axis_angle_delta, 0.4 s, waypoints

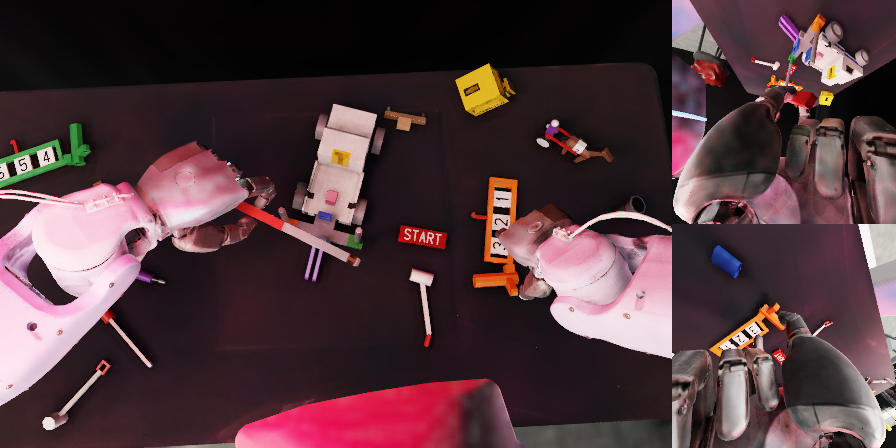R 317 -262 94, -23 -24 -94, -97 1 23, 43, tips -55 -62 201, -51 -115 201, -28 -75 101, -8 -76 93, 11 -84 84. L 413 103 233, -1 -37 -93, 81 -54 21, 11, tips -44 85 191, -43 104 190, -28 79 97, -7 80 91, 12 87 82. Camera 240 24 946, 20 -2 -98, -11 -99 0

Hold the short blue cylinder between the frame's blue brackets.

right position: -2.5 -7.2 -3.9; rotation: -0.66 -0.61 0.44 20.1; gripper: 4.5; index: 0.0 0.0 0.0
left position: 0.0 0.0 0.0; rotation: 0.27 0.84 0.48 0.1; gripper: 0.0; thumb: 0.0 0.0 0.0; index: 0.0 0.0 0.0; middle: 0.0 0.0 0.0; ring: 0.0 0.0 0.0
